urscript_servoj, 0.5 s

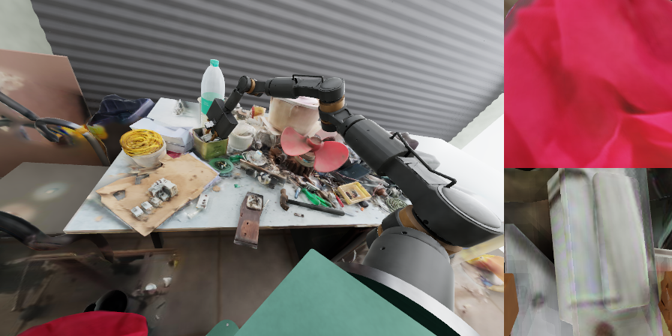R joints 20 61 144 36 -42 53 -97, 775 -418 91, 34 25 -91, 94 -3 34, 38. L joints -84 -90 104 -102 18 46 -23, 470 418 -344, 58 0 -81, 4 -100 3, 72. Base. Head -42 45. Camera 178 -33 511, 49 -61 -63, -65 -73 21
servoj([0.3506, 1.0667, 2.5164, 0.6338, -0.7393, 0.9274, -1.6966]) # right
rq_move(121) # right
servoj([-1.4711, -1.5790, 1.8230, -1.7748, 0.3121, 0.7944, -0.3981]) # left
rq_move(0) # left
set_base([0.000, 0.000, 0.0000])
set_head([-0.7405, 0.7799])

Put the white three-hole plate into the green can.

servoj([0.3886, 1.0666, 2.5161, 0.6209, -0.7404, 0.9680, -1.6871]) # right
rq_move(101) # right
set_base([0.000, 0.000, 0.0002])
set_head([-0.7385, 0.7784])
